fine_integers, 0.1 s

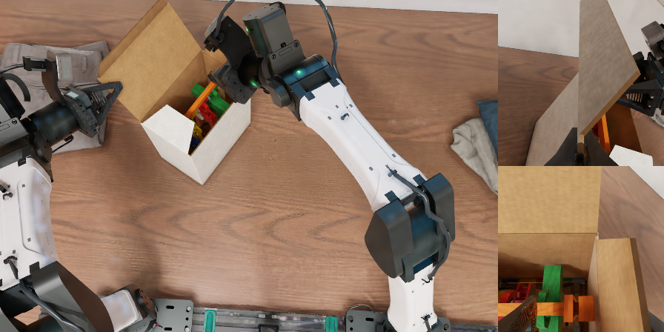R 455 114 214, 40 62 -68, 84 -54 1, 55. L 374 289 269, 71 -65 -27, -44 -71 55, 3. Camera 48 39 921, 29 2 -96, 6 -100 0
45469,11449,21437,-22524,-12384,-9965,5451,37395,28870,26893,20282,-1338,12099,299

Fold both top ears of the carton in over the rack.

45303,11765,19399,-22765,-12333,-9552,5560,37395,28870,26893,20271,-1316,12111,0
